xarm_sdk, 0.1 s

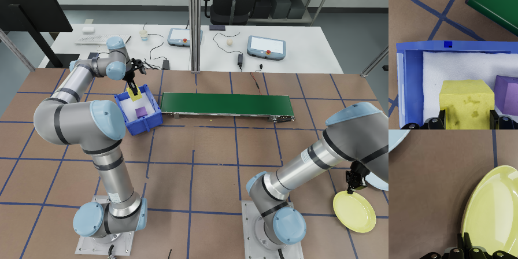R 185 -781 22, -63 11 -77, -76 13 64, 4. L 683 345 160, 0 0 -100, -85 -53 0, 50. Camera -93 -31 1028, 52 2 -85, 3 -100 -1
right.set_servo_cartesian([184.7, -781.0, 21.9, 140.1, 0.1, -99.6])
right.set_gripper_position(42)
left.set_servo_cartesian([682.9, 345.0, 159.9, 180.0, -0.2, -58.3])
left.set_gripper_position(487)

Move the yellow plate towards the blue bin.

right.set_servo_cartesian([184.7, -781.0, 27.6, 140.1, 0.1, -99.7])
right.set_gripper_position(5)
left.set_servo_cartesian([682.8, 344.0, 183.9, 180.0, -0.3, -58.3])
left.set_gripper_position(95)
